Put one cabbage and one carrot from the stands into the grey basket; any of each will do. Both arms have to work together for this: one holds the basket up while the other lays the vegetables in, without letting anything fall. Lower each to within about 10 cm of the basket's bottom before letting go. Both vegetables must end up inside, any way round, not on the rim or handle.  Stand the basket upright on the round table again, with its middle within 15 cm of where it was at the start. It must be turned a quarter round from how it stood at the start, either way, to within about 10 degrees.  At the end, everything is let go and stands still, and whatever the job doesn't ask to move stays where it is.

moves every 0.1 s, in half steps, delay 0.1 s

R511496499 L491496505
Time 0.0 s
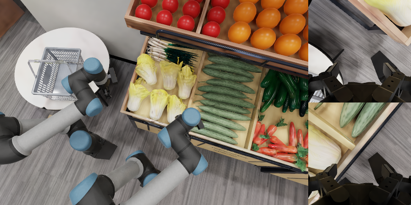C571 R539751292499600497535498406085 L432750354499600500532500405085

R521494497500502500500 L480492509501502498500
R531490494501504498500 L471488513
R529492493 L470488511500504497500
R531492494 L470490514
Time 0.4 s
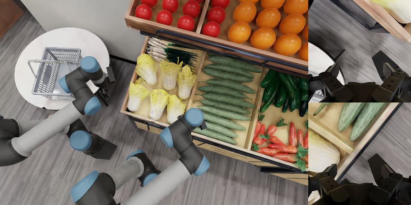C571 R544750292500600498533498406085 L428748356500600501531501405085

R529492496500502500500 L469490513500504497500
R531492494500504500500 L469490513
R529492493 L470490511500502497500
R519496495 L481494508
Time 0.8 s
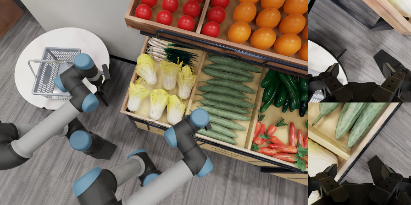C571 R549748291500600498531498405085 L423746358501600501529500404085

R519494495500502500495 L481494508500502497495
R522494495501504498495 L478492508501502498495
R531492494501504498495 L470488511501502498495
R531492494 L470488511501502498500
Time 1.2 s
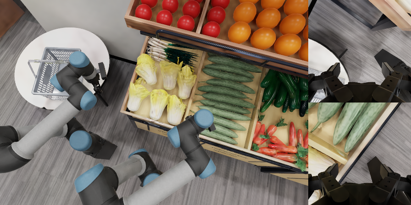C571 R553746290501600499530499404080 L419744360503600501528500404080

R531492494500502500500 L469490513
R531492494498504499500 L469490513500504497500
R529492496 L471490513
R531492494500504500500 L471490513
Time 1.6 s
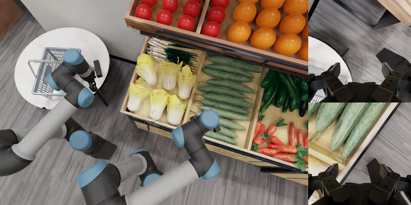C571 R559745289502600499528498404080 L414742362505600502526500404080

R519496495 L481494508
R519496495 L479494506498502499500
R522494495500502500500 L478494508
R531492494501504498500 L470492511500504497500
